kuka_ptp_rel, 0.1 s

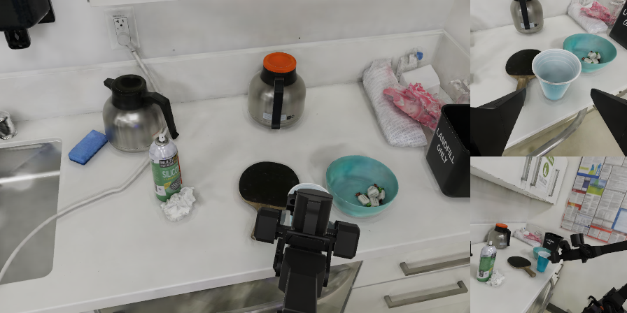R joints 2 73 36 3 -1 0, 372 14 137, 83 4 -56, 4 -100 0, 86. Camera -206 16 870, 69 18 -70, 27 -96 2

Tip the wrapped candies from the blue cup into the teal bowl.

PTP_REL {A1 -0.03, A2 1.64, A3 7.39, A4 -8.95, A5 -0.01, A6 -0.01}
GRIP(86.0)
